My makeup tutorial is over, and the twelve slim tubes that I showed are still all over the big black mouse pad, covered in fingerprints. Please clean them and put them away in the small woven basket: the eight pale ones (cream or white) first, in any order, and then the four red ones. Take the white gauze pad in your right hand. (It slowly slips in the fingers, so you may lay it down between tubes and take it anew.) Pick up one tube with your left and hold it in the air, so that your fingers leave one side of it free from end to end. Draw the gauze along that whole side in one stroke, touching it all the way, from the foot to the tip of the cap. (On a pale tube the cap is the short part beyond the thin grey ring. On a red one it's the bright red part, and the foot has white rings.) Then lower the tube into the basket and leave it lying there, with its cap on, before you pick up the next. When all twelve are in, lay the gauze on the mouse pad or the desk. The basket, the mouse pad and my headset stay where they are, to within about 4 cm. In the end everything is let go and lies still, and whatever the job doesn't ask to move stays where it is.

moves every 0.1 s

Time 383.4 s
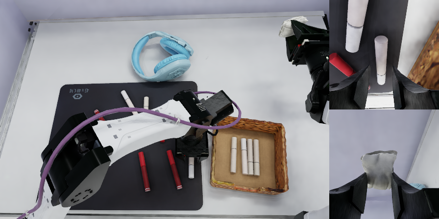C564 R582632375502510599503599490037 L510686305498600506600502500033

L500480507503501496500
L498481506503501497500
L498483505502501497500
L497489503
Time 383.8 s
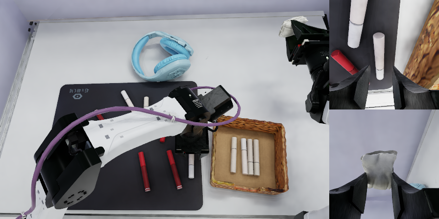C564 R582632375502510599503599490037 L510682307502600509600498499033

L497496500
L498502498
L498504497
L498504497
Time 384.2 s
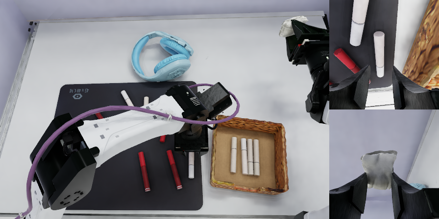C564 R582632375502510599503599490037 L510680307503599510600497499033

L498504497
L499504498
L499504498
L499504499
L500504499
L500504499
L500504499
L500504499
L500503499
L500504499
L500503499
L500503499
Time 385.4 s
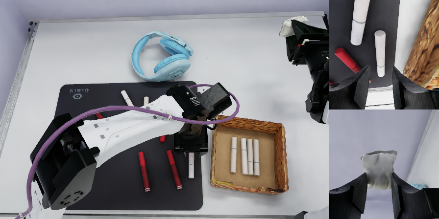C564 R582632375502510599503599490037 L510681307503600509600497499033

L500503499
L500502499
hold
hold
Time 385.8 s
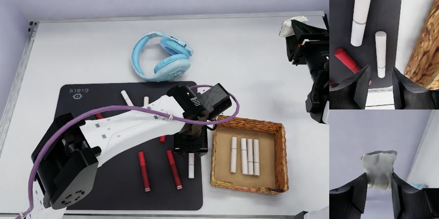C564 R582632375502510599503599490037 L509681307502600508600498499033

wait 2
L501507499
L502515498
L502518498501501500500
L505517501
L507509503502500498500
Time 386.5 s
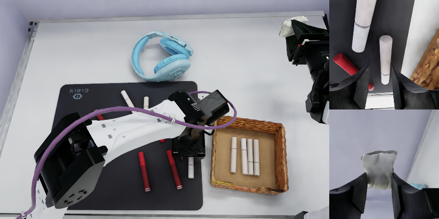C564 R582632375502510599503599490037 L508687305499600507600501498033

L508502505502500497500
L507499505502500497500
L507498505502500497500
L507498505502500498500
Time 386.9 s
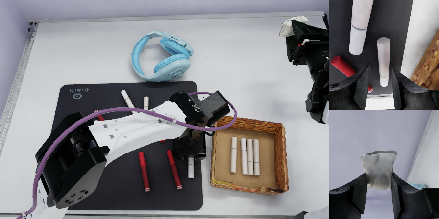C564 R582632375502510599503599490037 L508687305500600507600500498033

L506498505502500498500
L505498504
L505498504
L506498504
L505498504
L505498504
L505498504
L505498503
L503499502
